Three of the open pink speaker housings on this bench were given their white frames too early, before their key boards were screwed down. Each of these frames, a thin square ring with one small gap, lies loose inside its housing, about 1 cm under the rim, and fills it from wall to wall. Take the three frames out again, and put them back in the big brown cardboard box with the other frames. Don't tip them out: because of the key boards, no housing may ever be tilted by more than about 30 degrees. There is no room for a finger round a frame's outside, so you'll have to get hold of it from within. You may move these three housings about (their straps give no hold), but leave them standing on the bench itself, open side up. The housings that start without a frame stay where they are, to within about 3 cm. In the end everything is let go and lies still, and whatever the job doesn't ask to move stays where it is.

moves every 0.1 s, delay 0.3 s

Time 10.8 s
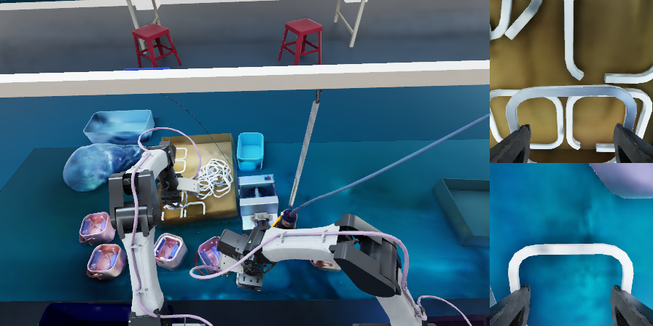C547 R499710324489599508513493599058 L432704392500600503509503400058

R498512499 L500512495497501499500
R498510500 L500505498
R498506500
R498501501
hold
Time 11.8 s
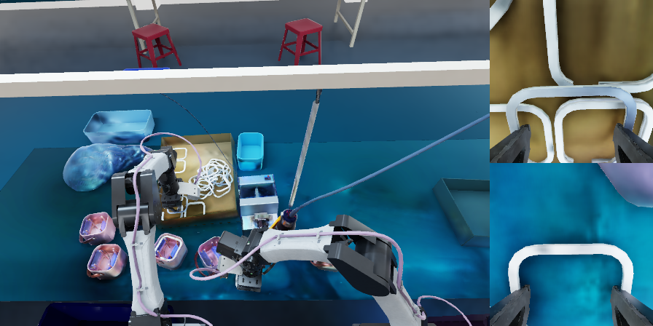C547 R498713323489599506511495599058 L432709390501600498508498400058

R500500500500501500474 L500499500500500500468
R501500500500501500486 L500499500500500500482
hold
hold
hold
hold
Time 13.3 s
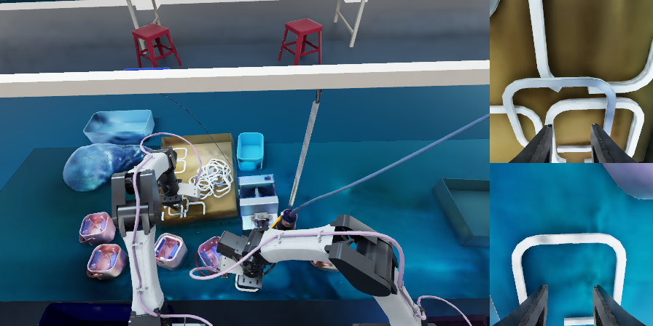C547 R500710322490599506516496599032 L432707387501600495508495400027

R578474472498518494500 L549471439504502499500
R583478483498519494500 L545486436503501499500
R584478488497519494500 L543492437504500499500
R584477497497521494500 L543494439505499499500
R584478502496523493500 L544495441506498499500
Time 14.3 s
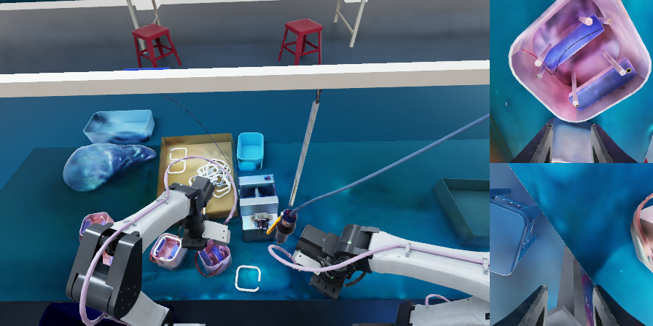C547 R553685312495600505563499578032 L466692335501600499493499400027

R513490510498506498500 L555513469503496499500
R507494503 L548514481502495499500
R504496499 L543513489502496499500
R503496498 L534506498503496498500
R503496498 L528501502503497497500
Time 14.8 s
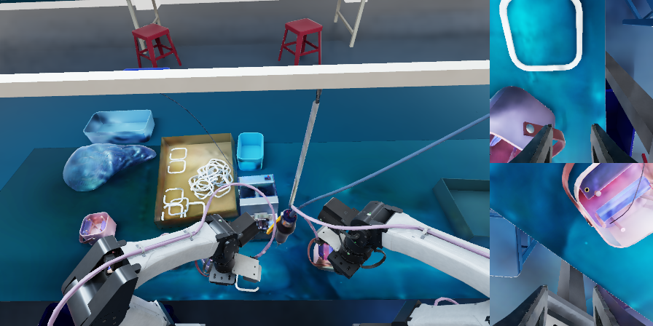C547 R563683318500600502577499563032 L487697314498600497486497401027

R502496499 L518498503503498497500
R502496499 L511498503503498497500
R502497499 L508497503503498497500
R502499499 L507497503503499498500
R502500499 L507497503503499498500
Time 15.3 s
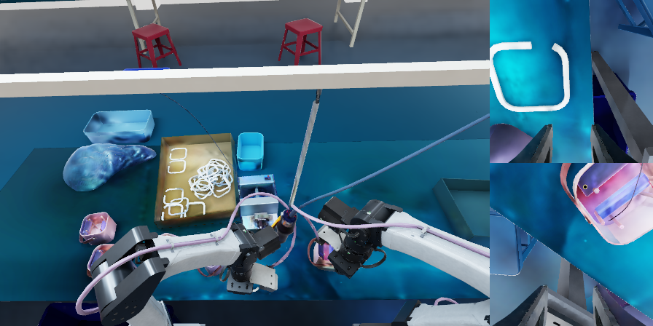C547 R563682318500600501577499564032 L494700313498600497488497401027

L507497503502499498500
L506497503502499498500
L504498503
L502499502
hold
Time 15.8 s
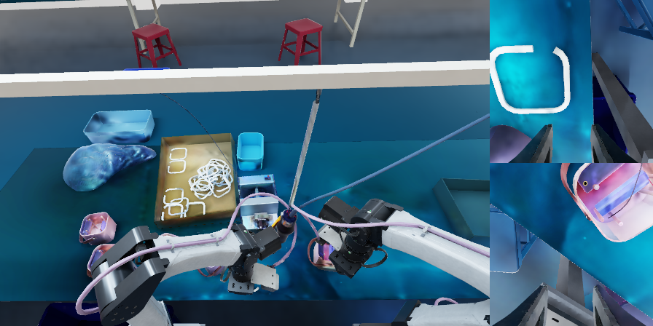C547 R564682318501600500576499564032 L495699313499600498489498401027

hold
hold
R500500500500500500540 L503505502501500499500
R500500500500500500540 L506511504502500498500
R500500500500500500538 L507520503
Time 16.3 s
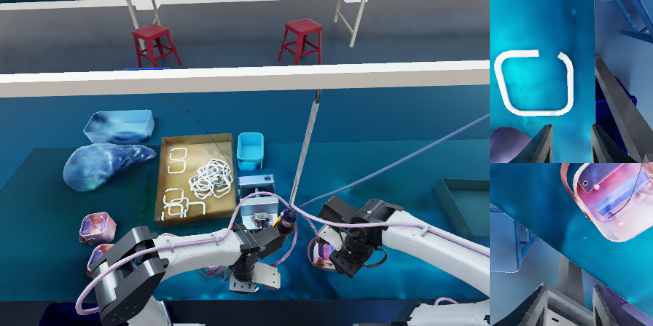C547 R564682318501600500576499565032 L496699313500600499489499401027

R500500500500500500518 L505528501
R500500500500500500509 L499533498
L497533498
L495528498
L495525497499500502500
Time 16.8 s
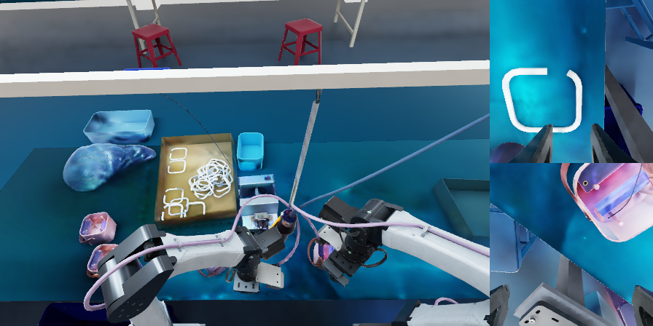C547 R564682318501600500576499565089 L499705315503600501489501401027

L494519496
L493515496498500503500
L492511495498500503500
L491509495498500503500
L491508495499500503500
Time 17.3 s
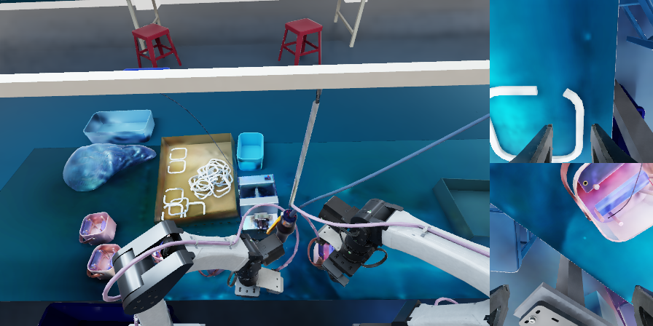C547 R564682318501600500576499565089 L499712315503600501489501401027

L491508495498500503500
L491508495498500503500
L491508495498500503500
L491507495499500503500
L494504497
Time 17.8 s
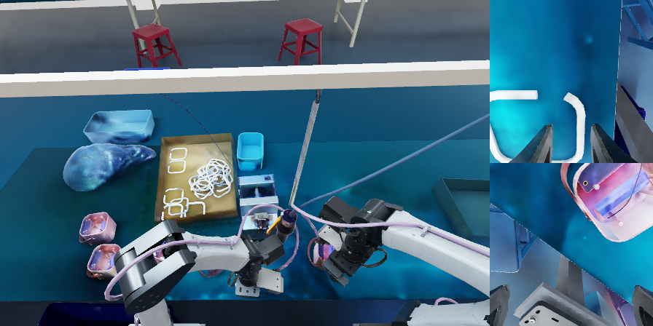C547 R564682318501600500576499565089 L499712315503600501489501401027

L498501499
hold
hold
L499501500500500500479
L499501500500500500479
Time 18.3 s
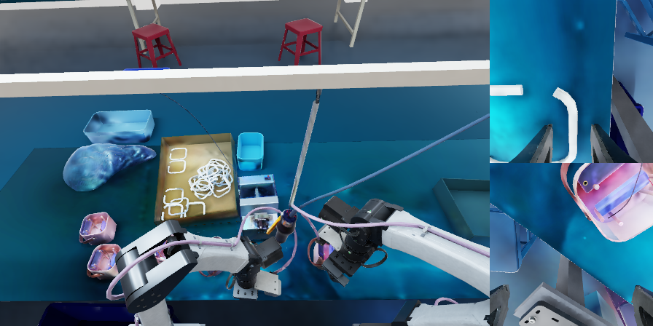C547 R564682318501600500576499565089 L498714313500600500489500401027

L499501499499500500492
hold
hold
hold
hold
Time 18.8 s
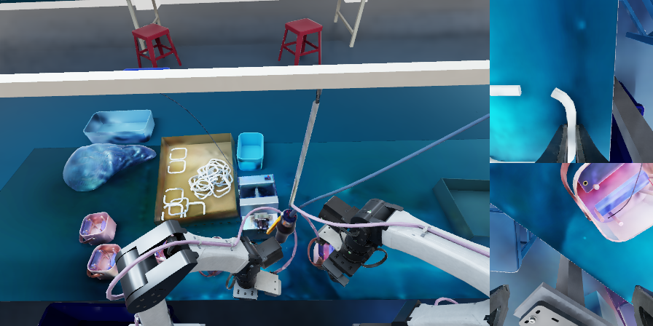C547 R564682318501600500576499565089 L497714314500600500489500401005

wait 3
L499499499
L499497499
L500491499
L500485499
L500479499
L501472500
L505469502
L509469505502500496500
L509476504502500496500
L508482504502500497500
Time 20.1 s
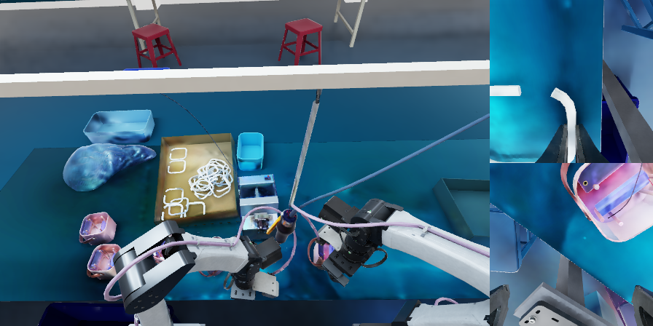C547 R564682318501600500576499565089 L495711312497600498489497401005

L507484504502500497500
L508485505502500496500
L509485506502500496500
L510485506503500496500
L509487505502500496500
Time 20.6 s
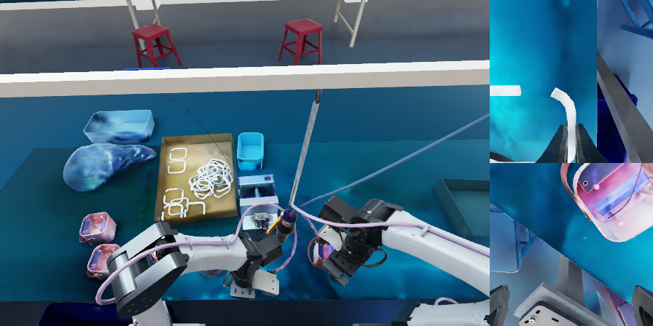C547 R564682318501600500576499565089 L495709312496600497489497401005

L506491503502500497500
L501497501
hold
hold
hold
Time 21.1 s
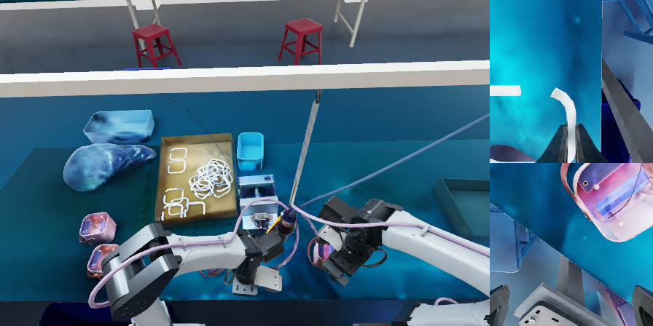C547 R564682318501600500576499565089 L497705314500600500489500401005

L495494498500498501500
L489488496500496502500
L480471498501491501500
L472458500503486500500
L462456519504479499500
L456460537504473498500
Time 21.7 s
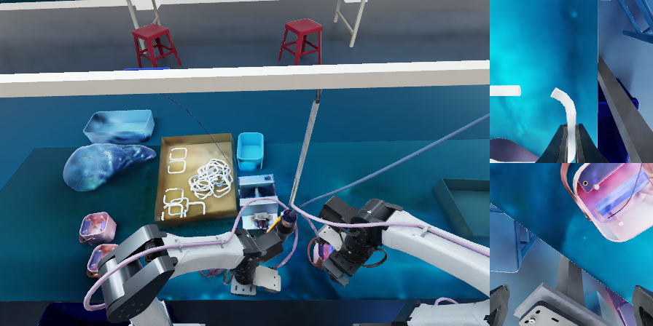C547 R564682318501600500576499565089 L495702313500600500491500400005

L454476556501469500500
L458489564499469500500
L466499569498469500500
L473506571497470501500
L480509572496469500500
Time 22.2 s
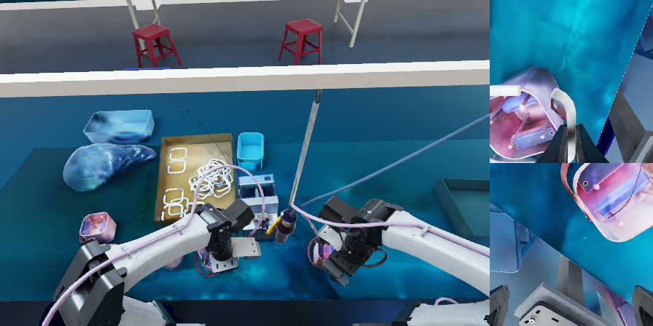C547 R564682318501600500576499565089 L480686330505600506530504405005

L484511573496466500500
L486513572495462500500
L487516570494459500500
L489520565494455500500
L490524560494452500500
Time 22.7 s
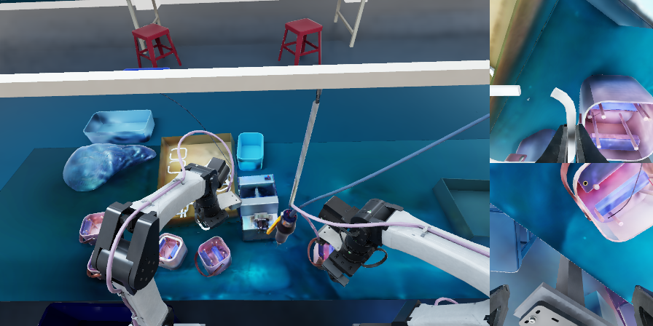C547 R564682318501600500576499565089 L472687362502600505567502426005

L492529546495451500500
L494532536495452500500
L495536522495457500500
L496538518496463500500
L496540510496473500500
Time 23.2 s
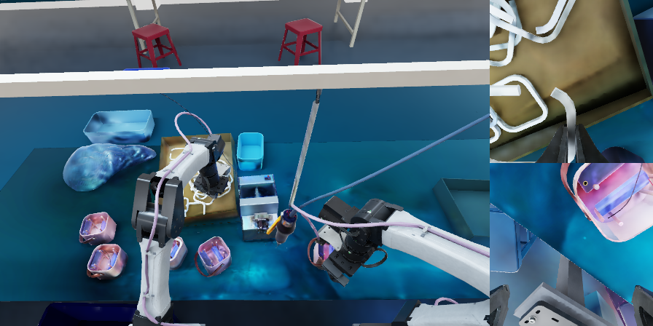C547 R564682318501600500576499565089 L470693389501600504596500473005

L496540508498481500500
L497533506498488501500
L497529502498493501500
L496525499497496501500
L496522498497497501500
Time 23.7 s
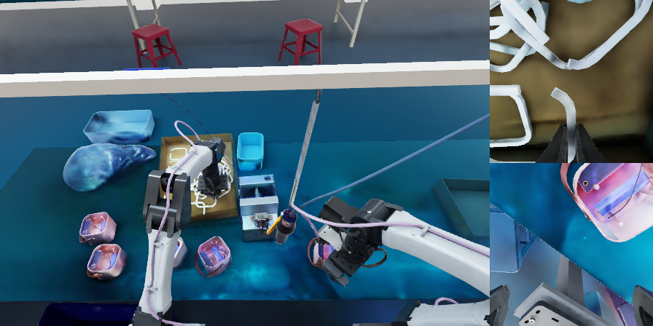C547 R564682318501600500576499565089 L469703393500600502600499504005

L496521497497498501500
L496521496497498502500
L495521496496498502500
L496520496496498502500
L496517497497499501500
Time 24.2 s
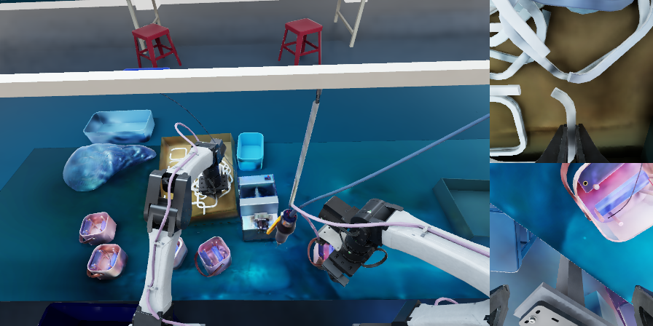C547 R564682318501600500576499565089 L469704394501600503600499506005

L497511498
L498504499
hold
hold
hold
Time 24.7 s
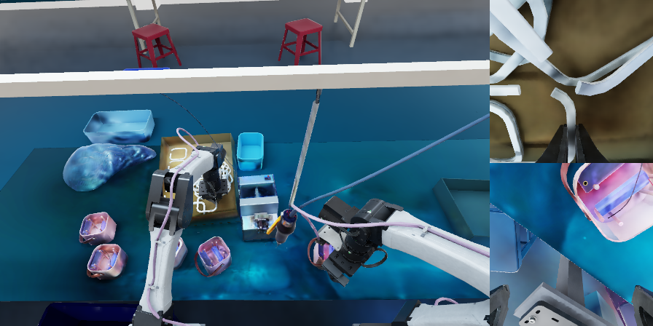C547 R564682318501600500576499565089 L468709393500600499600500507005

hold
hold
L500499500500500500528
L500499500500500500528
L500499500500500500516
hold
